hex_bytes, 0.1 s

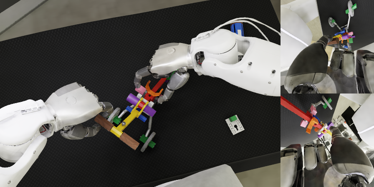R 33 739 204, -33 83 -46, 82 2 -57, 62, tips -51 -62 199, -49 -136 200, -20 -77 100, 0 -78 94, 18 -84 82. L -95 662 105, 27 96 -8, 50 -7 87, 16, tips -41 84 191, -41 109 192, -22 77 101, -3 78 96, 16 84 85. Camera 940, 0 97 26, 100 0 0

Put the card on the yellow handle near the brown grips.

8098057F5800800800531800800800800800800800800800800800800800800800800800800800800800FFF800800800800800800800800800800800800800800800
